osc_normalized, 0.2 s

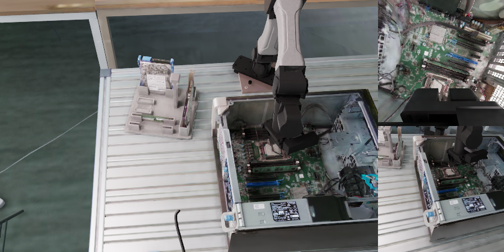R 297 162 86, 13 14 -98, 80 -60 2, 0. Camera 1035 308 1119, -51 -30 -80, -50 86 0

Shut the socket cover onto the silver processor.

[0.021, -0.029, -0.068, 0.005, 0.004, -0.003, 1.00]
